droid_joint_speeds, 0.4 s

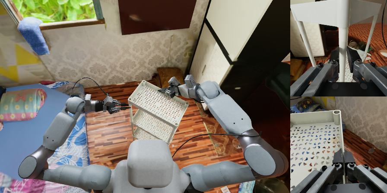R joints -68 -56 45 104 124 -19 -43, 477 -72 806, 40 72 -57, 86 -50 -3, 3. L joints -7 -10 24 -108 -82 20 60, 394 106 757, 10 -98 -17, -99 -10 0, 15. Camera -101 27 1624, 55 -2 -84, 0 -100 2

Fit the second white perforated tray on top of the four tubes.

[-0.03, 0.00, 0.01, -0.03, -0.01, 0.00, -0.01, 1.00, 0.00, 0.00, 0.00, 0.01, 0.00, 0.00, 0.00, 1.00]
